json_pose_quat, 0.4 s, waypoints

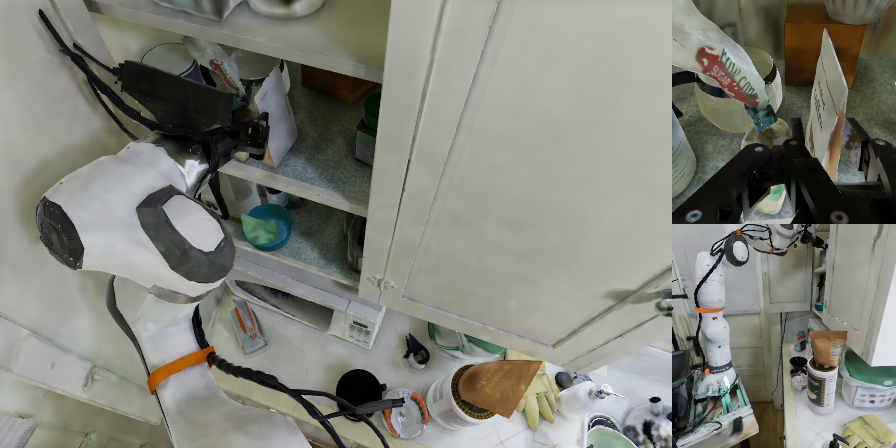R 736 81 774, 80 -45 -40, -49 -87 -1, 31. Camera 245 9 1252, 51 -6 -85, -11 -99 1
{"arm": {"position": [0.736, 0.081, 0.774], "rotation": [0.136, 0.810, -0.215, 0.529], "gripper": 0.031}}

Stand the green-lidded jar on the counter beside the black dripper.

{"arm": {"position": [0.643, 0.028, 0.774], "rotation": [0.149, 0.806, -0.226, 0.527]}}
